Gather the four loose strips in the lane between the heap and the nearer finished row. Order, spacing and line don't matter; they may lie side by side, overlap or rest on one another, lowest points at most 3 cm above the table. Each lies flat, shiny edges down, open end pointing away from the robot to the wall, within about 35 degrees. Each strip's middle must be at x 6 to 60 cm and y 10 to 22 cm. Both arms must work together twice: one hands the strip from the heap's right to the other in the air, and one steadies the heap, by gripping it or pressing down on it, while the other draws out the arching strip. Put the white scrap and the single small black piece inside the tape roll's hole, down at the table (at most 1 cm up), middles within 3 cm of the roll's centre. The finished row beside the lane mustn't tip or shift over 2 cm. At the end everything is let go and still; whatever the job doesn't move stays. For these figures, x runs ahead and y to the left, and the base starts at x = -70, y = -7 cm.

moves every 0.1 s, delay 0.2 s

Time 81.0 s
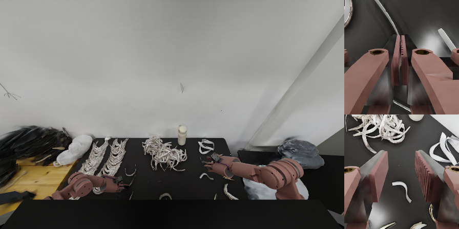C541 R544654325474579555577482562029e593625234 L424716312537591520555496417001e370624236 E500541

L500500500500500500517
hold
hold
hold
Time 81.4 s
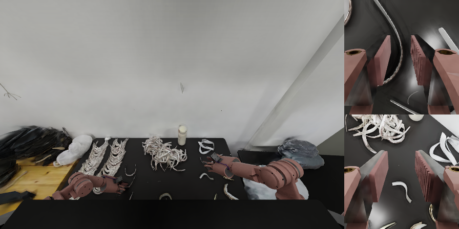C541 R544654325474579555577482562029e593625234 L425716312537591520555496417021e369624236 E500541

hold
L494486497
L488471494
L497463502499493503500
L509460512497485506500
L523459524497482506500
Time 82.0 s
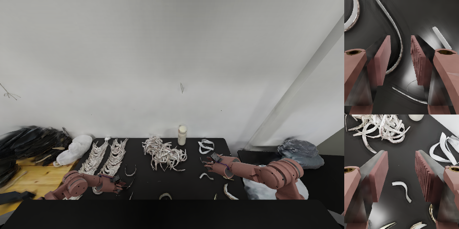C541 R544654325474579555577482562029e593625234 L421707310533592520559496419021e372624236 E500541

L530461531497483506500
L520477520499491503500
L509492508
hold
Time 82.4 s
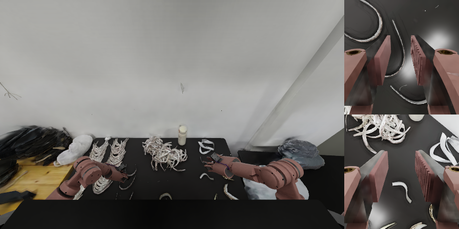C541 R545654325474579555577482561029e593625234 L431691321522595523575499434021e387628243 E500541

hold
hold
L506482507499494502500
L511464513497488504500
L511474512499493502500
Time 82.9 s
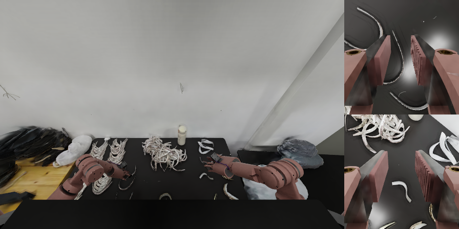C541 R546652326474579555577482562029e595624235 L432689321518596522578500437021e393627246 E500541

L506492506
hold
hold
hold
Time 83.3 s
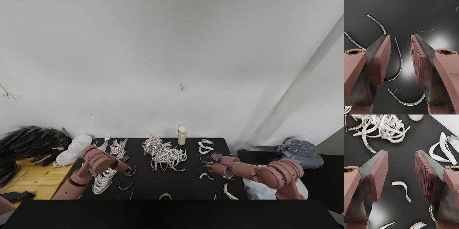C541 R546652326474579555577482561029e595624235 L435681325516596523582500442021e400627252 E500541

L502501501e501500501
L509504507e502500506
L517507514501501500500e504499514
L524510521501503500500e505498520
L529513525e507496527
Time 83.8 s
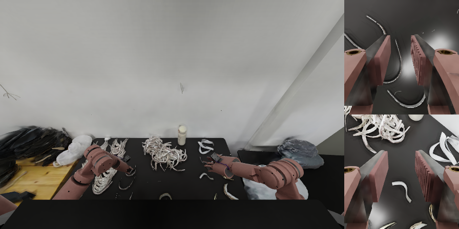C541 R546652326474579555577482561029e595624235 L440684329515596523581501441021e401626257 E500541

L531514528501502500500e508494530
L531515529e509492531
L529516529e510490533
L526515529e510488533
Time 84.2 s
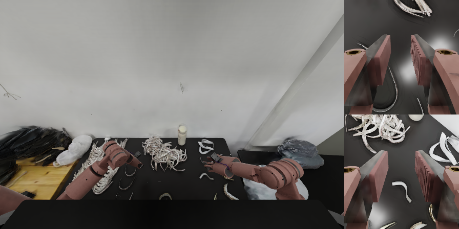C541 R546652326474579555577482561029e595624235 L453691340516596523580501439021e405624268 E500541

L522514528e510487532
L517512526499499500500e510486530
L512510522499497500500e509486526
L508507520e507488521
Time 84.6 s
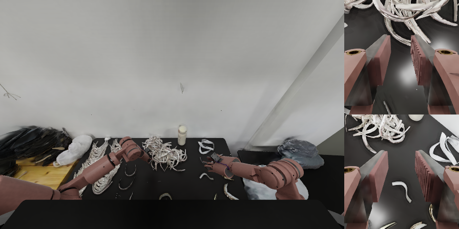C541 R546652326474579555577482561029e595624235 L461697351516596522580500440021e408619280 E500541

L505505514500498501500e505491515
L502503509e504494509
L501501504e501498503
hold
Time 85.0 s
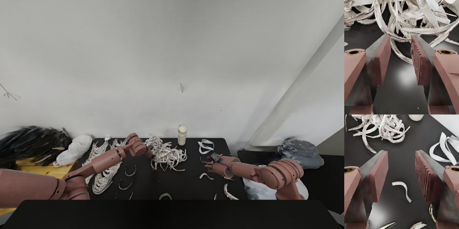C541 R546652326474579555577482561029e595624235 L463699356515596523582501443021e410616286 E500541

hold
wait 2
R499501502e499500502
R497505506500499499500e497501505
R494510512499498499500e495501509
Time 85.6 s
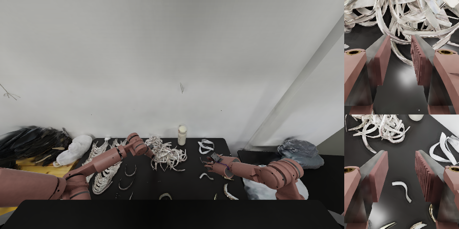C541 R546653326474580555577482562029e595624236 L463699356515596523582501443021e410615287 E500541

R492514518499497499500e492501513
R490518523499497499500e491501516
R487522526499497499500e489500519
R485524529498496499500e487500522
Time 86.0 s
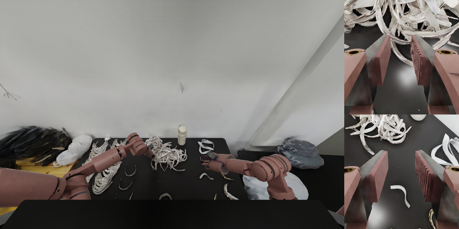C541 R543659333474581553574482565029e592625241 L463699356515596523582501443021e410615287 E500541

R483526530497496500500e485498525
R480526531498496501500e484497525
R478526530498495501500e484496526
R477526528497495501500e483494527
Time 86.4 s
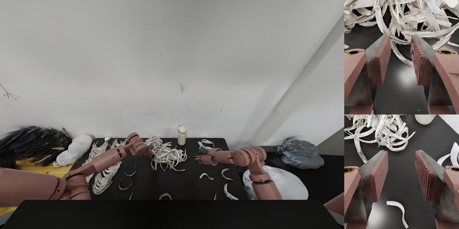C541 R535672347470583548569484570029e586624252 L463699356515596523582501443021e410615287 E500541

R475524526497495502500e483493527
R473522522497496503500e484491526
R472520519497496504500e484490524
R471518515497496504500e484489523
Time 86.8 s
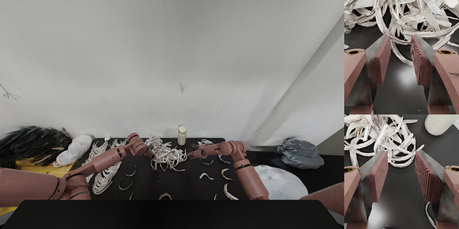C541 R524682357464583542564489576029e579621262 L463699356515596523582501443021e410615287 E500541

R471516511497496504500e485489521
R472513507497496504500e487489519
R474510505498497503500e488489517
R476508503498497503500e490490514
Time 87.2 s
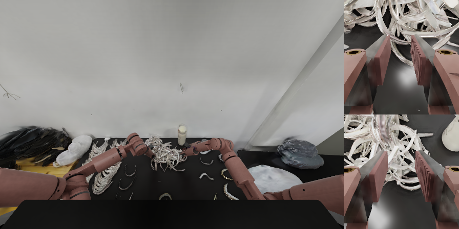C541 R514689361458583537561495579029e574617270 L463699356515596523582501443021e410615287 E500541

R480505501498498503500e492492512
R486503501499498502500e494494508
R492502500e496496505
R497501500e498498502
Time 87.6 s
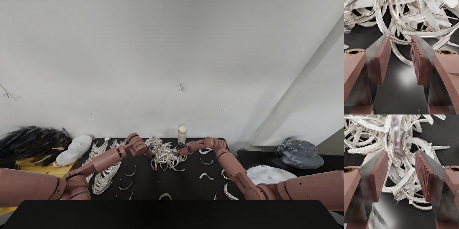C541 R505691362453582533558499582029e570614275 L463699356515596523582501443021e410615287 E500541

hold
hold
hold
hold
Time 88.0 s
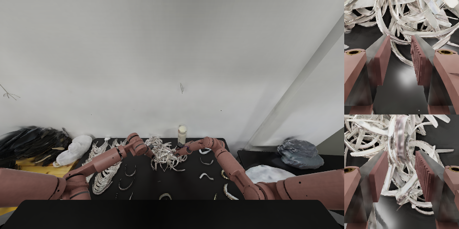C541 R505692362453582533558500582029e570613276 L463699356515596523582501443021e410615287 E500541

R497503501
R494506502
R493506502
R493505502
R494505503
R495504502
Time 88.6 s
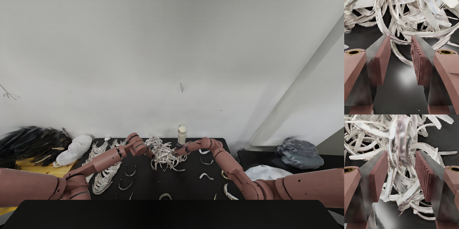C541 R502694363453582533558500582029e569612278 L463699356515596523582501443021e410615287 E500541

R497504502
R497505502
R498505502
R498504501
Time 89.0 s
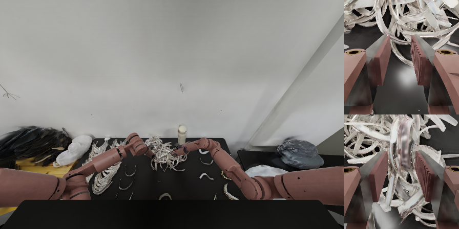C541 R500696364453582533557500582029e568610280 L463699356515596523582501443021e410615287 E500541

R498503501
R498503501
R498503501
R498502501
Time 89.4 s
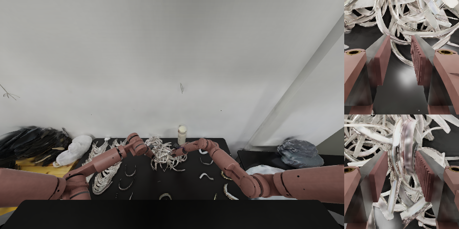C541 R499697364453582533557500582029e568609281 L463699356515596523582501443021e410615287 E500541

R499502501e504499506
R499502501e504499506
R500503502
R499502501
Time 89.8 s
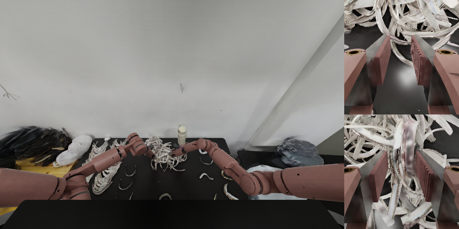C541 R498698365453582533557500582029e568608283 L463699356515596523582501443021e410615287 E500541

R499502501
R499502501
R499502501
R499502501
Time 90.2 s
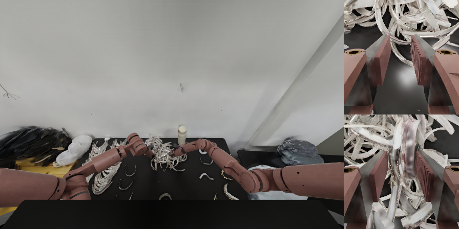C541 R497699365453582533557500582029e568607285 L463699356515596523582501443021e410615287 E500541

R499502500
R499502500
R499502501
R499501500499500500470
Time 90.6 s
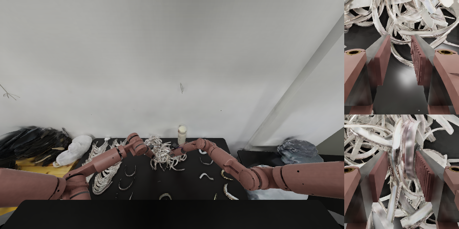C541 R496699366452581534557500582029e568606286 L463699356515596523582501443021e410615287 E500541

R500500500499500500470
R501500500500500500482
R500501500500500500487
R500501500500501500487
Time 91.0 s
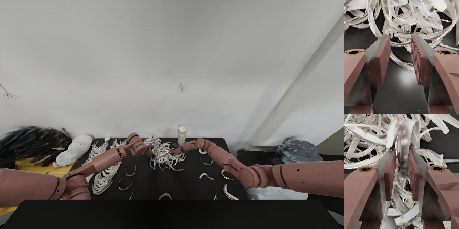C541 R496699367452581534557499582013e567606287 L463699356515596523582501443021e410615287 E500541

R500500500500500500487
hold
hold
hold
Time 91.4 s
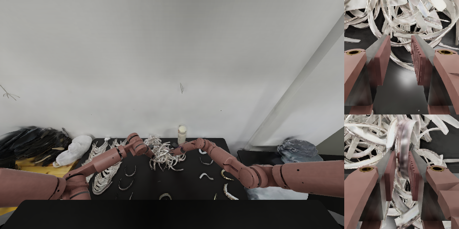C541 R496699367452581534557499582013e567606287 L463699356515596523582501443021e410615287 E500541

hold
L499501500500500500491
L499502500500500500491
L500502500500500500494
L499502500
L499502500
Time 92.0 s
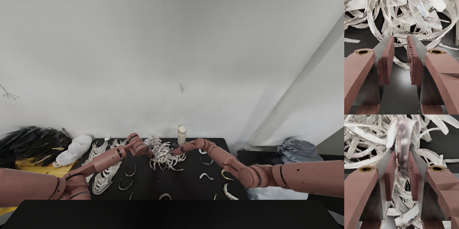C541 R496699367452581534557499582013e567606287 L463700356515596523582501443013e410615287 E500541

L499503500
L499503501
hold
L500501500500500500495
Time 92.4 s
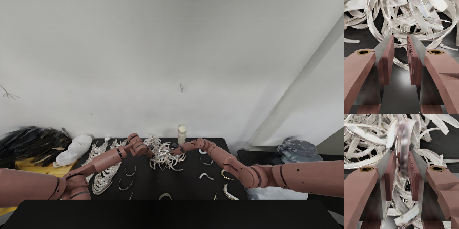C541 R496699367452581534557499582013e567606287 L463701356515596523582501443013e410615287 E500541

L499502500500500500495
L499503500
L499503500
L499502500
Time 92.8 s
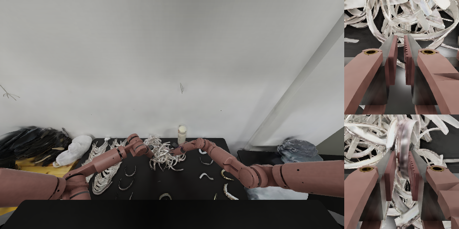C541 R496699367452581534557499582013e567606287 L463701356515596523582501443006e410615287 E500541

L499502500
L499503501
L500502501
L500502500500500500494
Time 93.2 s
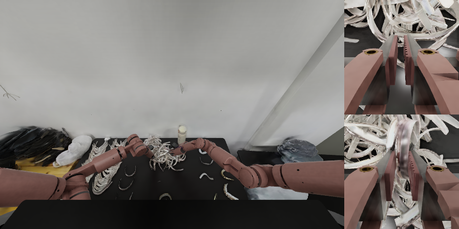C541 R496699367452581534557499582013e567606287 L463702356515596523582501443006e410615287 E500541

L499502500500500500494
L499502500
L499503500
L499503500
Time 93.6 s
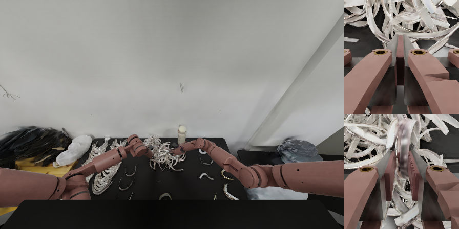C541 R496699367452581534557499582013e567606287 L463703357515596523582501443000e410615287 E500541

L499503501
L499502501
L499502500
L500502500
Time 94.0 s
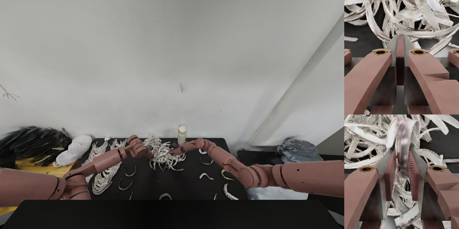C541 R496699367452581534557499582013e567606287 L462704357515596523582501443000e410615287 E500541

L500502500
L500502500
L500503500
L500503500
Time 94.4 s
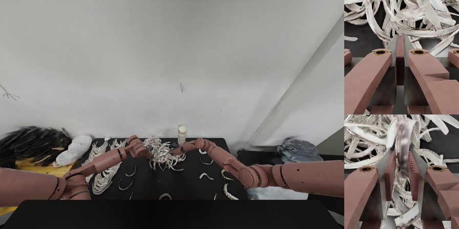C541 R496699367452581534557499582013e567606287 L462705357515596523582501443000e410615287 E500541

L500503500
L500502500
L500500500
hold
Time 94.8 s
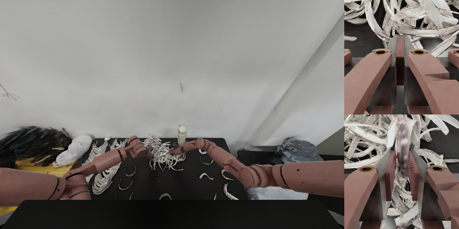C541 R496699367452581534557499582013e568606287 L462706357515596523582501443000e410615287 E500541

hold
hold
L500502500
L500503500
L500502499
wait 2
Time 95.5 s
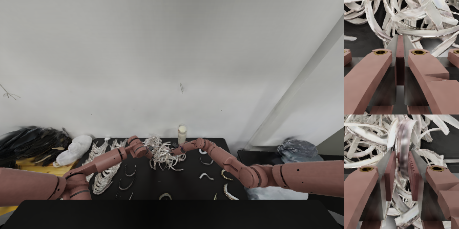C541 R496699367452581534557499582013e568606287 L462706357515596523582501442000e410615287 E500541

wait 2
R500490499
R500480499
R500464499
R500450501
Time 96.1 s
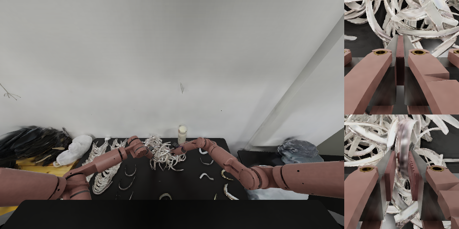C541 R498694366453582533557500582013e567607284 L462706357515596523582501442000e410615287 E500541

R500445501
R500444501
R499449493508497497490
R499455484514493494490
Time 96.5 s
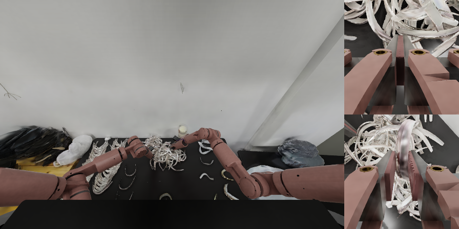C541 R498674366453582533557500582013e567609279 L463706357515596523582501442000e410615287 E500541

R499477486508495496490e508509488
R500494497e508504501
hold
hold
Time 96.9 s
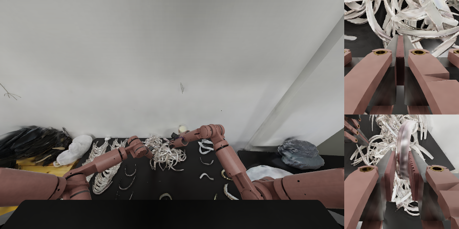C541 R497662362455580540552487585013e567611274 L463706357515596523582501442000e410615287 E500541

hold
L495478495500499500528
L491456490500499500528
L487450491499492500523
L484451494498485500506
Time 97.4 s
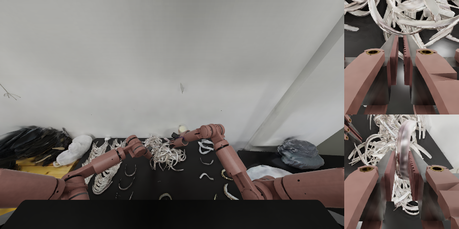C541 R497662362455580540552487585013e567612275 L460697355514596522583501444023e409617285 E500541

L484451495498483499500
L483451496498483499500
L483451496497483499500
L484451496498483500500
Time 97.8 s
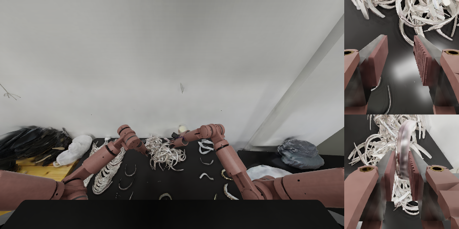C541 R497662362455580540552487585013e567612275 L452677351508597521594500465027e411617284 E500541

L492472498499491500500
L500492501
L500500500
hold
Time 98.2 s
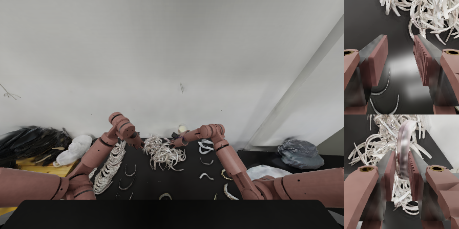C541 R497662362455580540552487585013e568612275 L448664351506598521598499479028e414615286 E500541

hold
R502503500501500499490e502501499
R507509501503500496490e504503498
R515517503505500491490e507505496
R522522504508500487490e510507495
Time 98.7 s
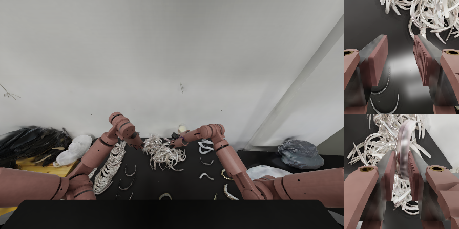C541 R499664362459581542551482584013e569613274 L448664351506598521598499479028e414615286 E500541

R526524505511500485490e513509492
R527523505514498483490e516510491
R526519505518496482490e519511490
R522514503520493482490e522511488
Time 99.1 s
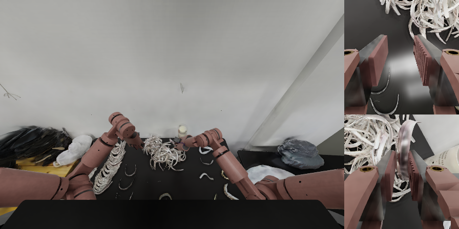C541 R510673365477578558543455578013e575616271 L448664351506598521598499479028e414615286 E500541

R515509500521490483490e523511488
R505503495522487485490e524510488
R495499487522484487490e525509487
R486498479521481490490e525508487
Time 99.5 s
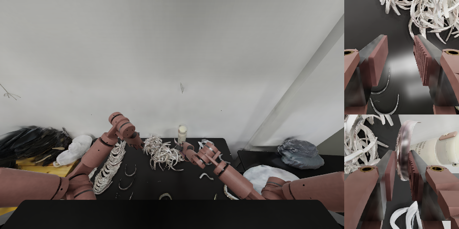C541 R514675365482560578517424563013e584620266 L448664351506598521598499479028e414615286 E500541

R478498470519479492490e525507488
R474500462516479493490e522505489
R473501458513479494490e520504490
R475502456510480495490e518503492
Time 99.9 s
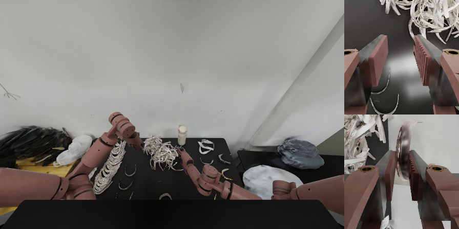C541 R504674351463541583492409541013e594623261 L448664351506598521598499479028e414615286 E500541

R479503460508484497490e515502493
R485503468506488498490e510501495
R491503480503492499490e507501497
R497502492e503500499
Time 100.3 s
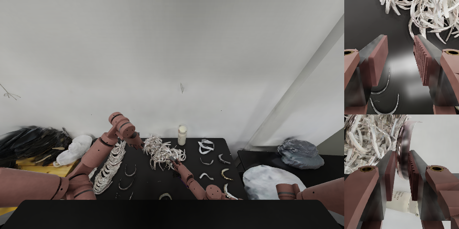C541 R496674337448534578481406529013e599624259 L448664351506598521598499479028e414615286 E500541

hold
hold
hold
hold
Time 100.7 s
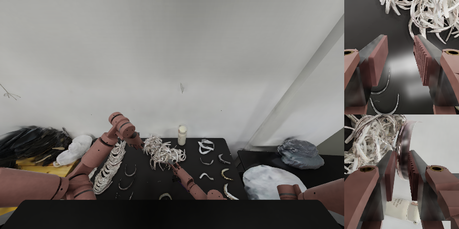C541 R495675335446534577480406527012e600624258 L448664351506598521598499480028e415614286 E500541

L502500500e500500500
L507499500500499499500e501499501
L512499499499497498500e502497504
L518499498498495498500e503495506
L522498497498494498500e505493508
L525497496498493498500e506492510
L527498495497492498500e506491511
